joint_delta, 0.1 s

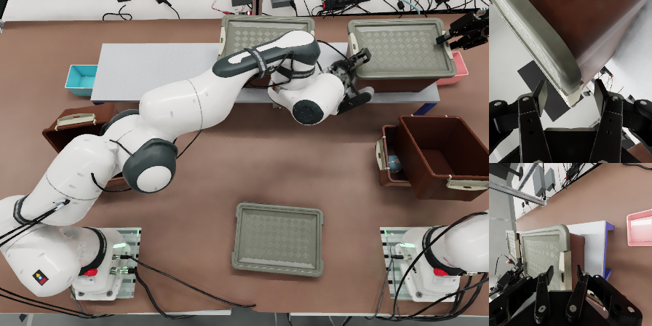R joints 10 17 -33 -102 48 95 -37, 586 -560 294, 2 66 -75, -2 -75 -66, 55. L joints -45 63 -25 -49 96 152 36, 543 -286 295, 75 -53 -39, 2 61 -79, 56. Camera -43 32 1036, 32 2 -95, 0 -100 -3

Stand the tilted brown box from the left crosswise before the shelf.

R505498495499494503503501 L501495500494500494500501
